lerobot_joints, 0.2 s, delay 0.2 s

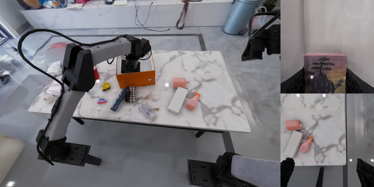R joints -14 78 99 -84 -5 -12, 279 -360 307, 46 -2 -89, -2 -100 1, 94. L joints -32 145 127 -70 -26 -41, 461 110 33, 27 35 -90, 20 -93 -31, 53. Camera -41 -76 552, 56 15 -81, 14 -99 -8
{"right_j1.pos": -14.0, "right_j2.pos": 78.0, "right_j3.pos": 98.8, "right_j4.pos": -83.8, "right_j5.pos": -5.3, "right_j6.pos": -11.8, "right_grip.pos": 100, "left_j1.pos": -32.4, "left_j2.pos": 144.6, "left_j3.pos": 127.0, "left_j4.pos": -69.8, "left_j5.pos": -26.0, "left_j6.pos": -41.0, "left_grip.pos": 56}

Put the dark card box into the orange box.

{"right_j1.pos": -14.0, "right_j2.pos": 78.0, "right_j3.pos": 98.8, "right_j4.pos": -83.8, "right_j5.pos": -5.3, "right_j6.pos": -11.8, "right_grip.pos": 100, "left_j1.pos": -32.5, "left_j2.pos": 144.6, "left_j3.pos": 127.0, "left_j4.pos": -69.8, "left_j5.pos": -26.1, "left_j6.pos": -41.0, "left_grip.pos": 68}
